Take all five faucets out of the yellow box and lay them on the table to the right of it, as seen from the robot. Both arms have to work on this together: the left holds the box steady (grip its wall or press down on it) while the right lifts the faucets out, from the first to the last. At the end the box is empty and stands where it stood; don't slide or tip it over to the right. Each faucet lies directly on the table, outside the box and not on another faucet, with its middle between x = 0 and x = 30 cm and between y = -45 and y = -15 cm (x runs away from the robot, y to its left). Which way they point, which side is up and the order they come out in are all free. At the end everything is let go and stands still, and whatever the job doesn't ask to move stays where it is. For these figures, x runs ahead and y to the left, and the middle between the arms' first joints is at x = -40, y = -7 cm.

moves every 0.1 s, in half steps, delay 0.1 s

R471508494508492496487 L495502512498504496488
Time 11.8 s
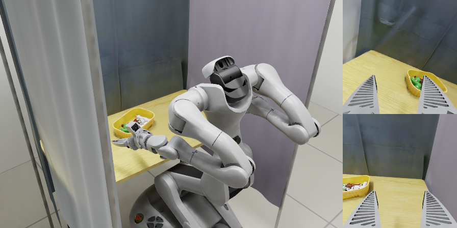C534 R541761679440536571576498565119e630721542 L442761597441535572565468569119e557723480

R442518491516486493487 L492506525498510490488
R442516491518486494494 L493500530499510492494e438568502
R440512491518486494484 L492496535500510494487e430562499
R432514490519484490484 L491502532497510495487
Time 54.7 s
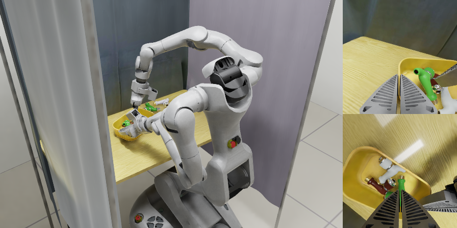C534 R450787656478597493503493400001e539675663 L433792640434556550556491582004e514763520

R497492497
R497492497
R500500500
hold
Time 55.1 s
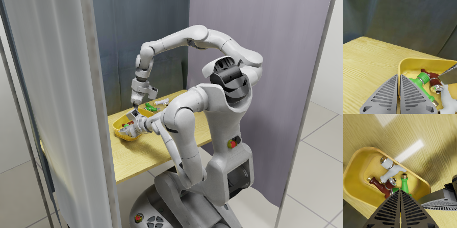C534 R450786656478597492504493400000e540674664 L433792640434556550556491582004e514763520

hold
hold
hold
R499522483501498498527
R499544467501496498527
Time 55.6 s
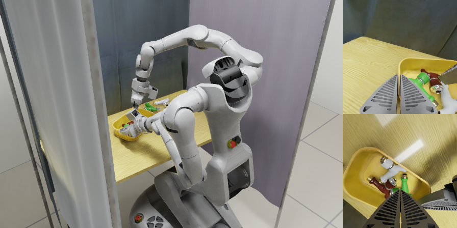C534 R450786656478597493504493400004e540675664 L433792640434556550556491582004e514763520

R502534470500498497518
R501534477
R497540485498500499500
R498536487
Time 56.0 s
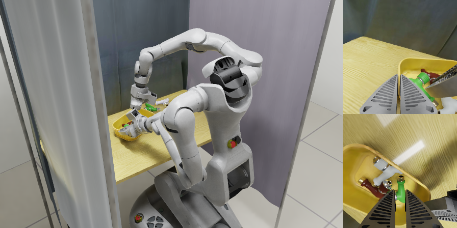C534 R449793652479597493505494400026e538678662 L433792640434556550556491582004e514763520

R497530495
R496526499
R497524497
R497520497
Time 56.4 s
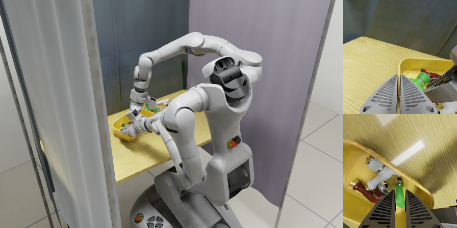C534 R448799651479597493506494400026e536683661 L433792640434556550556491582004e514763520

R498516499
R498514499
R498512499
R498512499
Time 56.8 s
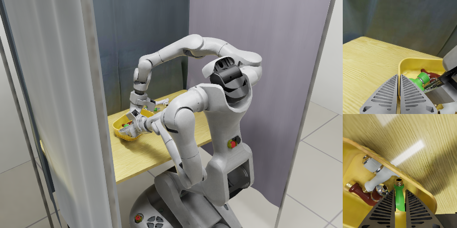C534 R448802650479597493506494400026e536685660 L433792640434556550556491582004e514763520

R499512502
R500512500
R500508500
R500504503
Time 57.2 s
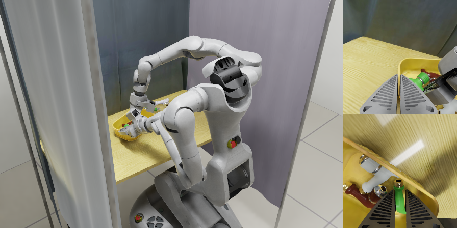C534 R448803650479597492506493400026e535686660 L433792640434556550556491582004e514763520

hold
hold
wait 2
R500502503500500500474
R500502503500500500474
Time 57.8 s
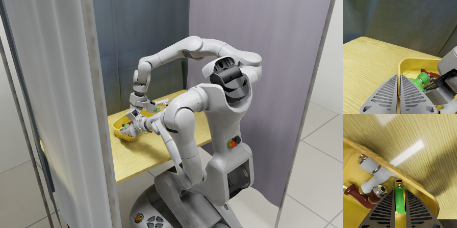C534 R447804650479597492506493400022e535686660 L433792640434556550556491582004e514763520

R501500498500500500482
R501500498500500500482
R501500498500500500482
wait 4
R501496498
R500494500
R498490499
R498486499
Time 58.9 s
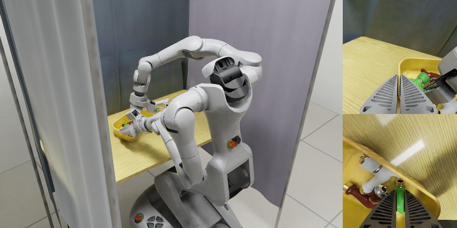C534 R448804651479597493506494400018e535686660 L433792640434556550556491582004e514763520

R497480500
R497478497
R497484495
R496490492
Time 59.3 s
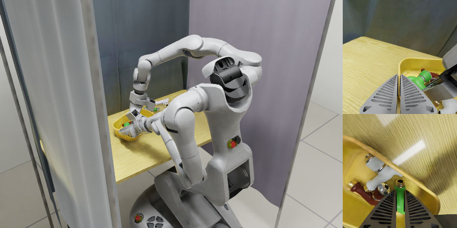C534 R447801652479598494506495400018e535685660 L433792640434556550556491582004e514763520

R498494490
R498494490
R496494492
R496492492
R500494494
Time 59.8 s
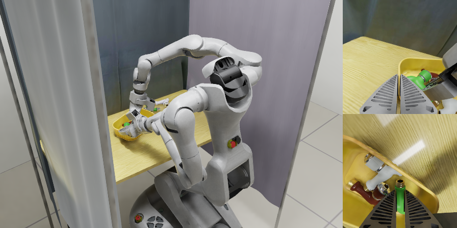C534 R447801652479598493506494400018e535685660 L433792640434556550556491582004e514763520

R498496496
hold
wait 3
R502480504
R502458507
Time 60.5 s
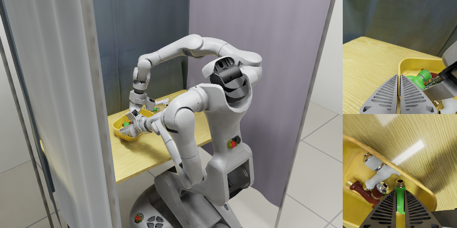C534 R447800651479597493506494400018e535683660 L433792640434556550556491582004e514763520

R507432516500498500490
R510414522500496500490
R534420547501486498490
R558434568503476500490
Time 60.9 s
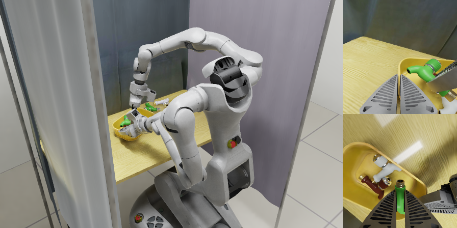C534 R449786653479597490509492401018e538675662 L433792640434556550556491582004e514763520

R567464570503478500490
R559486560502482501490
R556498555502482501490
R536498535502490501490
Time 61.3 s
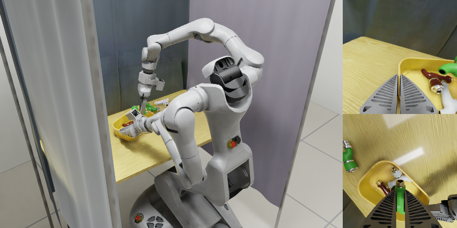C534 R462780665482598488524493403018e548667669 L433792640434556550556491582004e514763520

R534498534502490501490
R549502544502484501490
R558502552503482500490
R535500533500488500490e529484509
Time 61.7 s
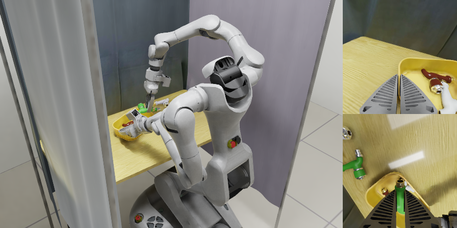C534 R471780672482598487533493406018e557664673 L433792640434556550556491582004e514763520

R533500533500488500490
R545500543502482501490
R557502551502480501490
R537500531502488501490
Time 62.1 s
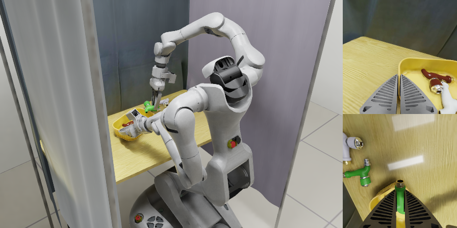C534 R479780680484598485543493410018e564662675 L433792640434556550556491582004e514763520

R535506530502488501490
R549514541500484500490
R558518549500482500490
R534510531502488501490
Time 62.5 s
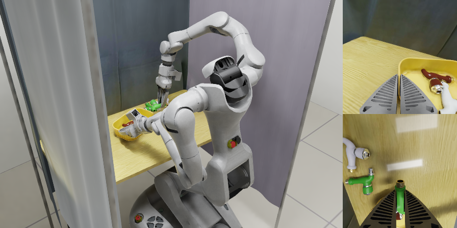C534 R488782687486597483552493415018e570662677 L433792640434556550556491582004e514763520

R522530521502490501490
R524556521501484498490
R533566520500484497490e495528506
R522546511498490499490e496514502
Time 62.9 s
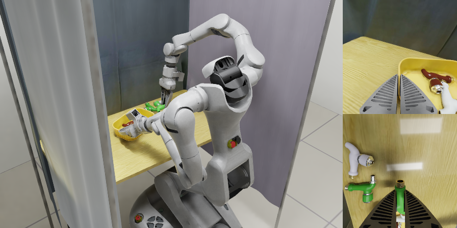C534 R493788692487598482559494420018e573665679 L433792640434556550556491582004e514763520

R506536502500494500490
R503540500
R506542500501496498490
R507536501
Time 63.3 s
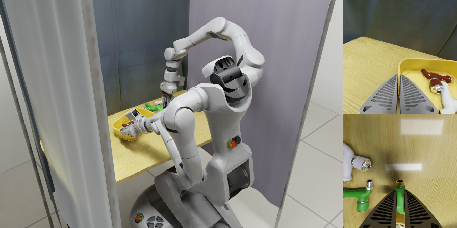C534 R494795692487597481562493422018e572668679 L433792640434556551556491582004e514763520

R507530504
R507526504
R507522504
R506520505
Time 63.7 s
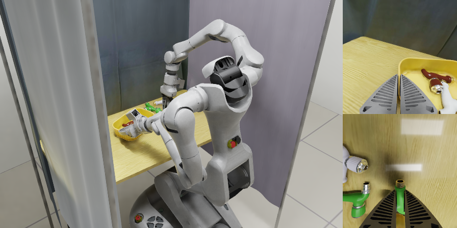C534 R494800692487597481563493422018e571671679 L433792640434556551556491582004e514763520

R506520505
R505520504
R506518502
R505514504
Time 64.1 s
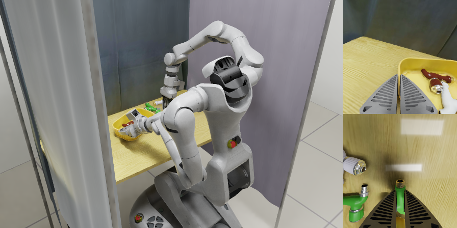C534 R494802692488597481563493422018e570673679 L433792640434556551556491582004e514763520

R505510504500498500515e491498498
R505508504500498500515e494496498
R499502502502498501513
hold
